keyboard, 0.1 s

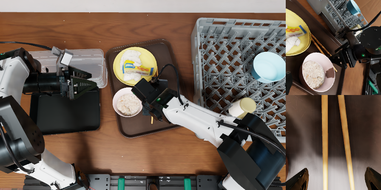R 55 751 221, 2 95 30, 100 0 -7, 63. L -169 588 260, 93 32 20, 37 -68 -63, 92. Camera 789, 0 94 34, 100 0 0

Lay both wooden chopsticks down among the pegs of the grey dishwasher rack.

R> f2
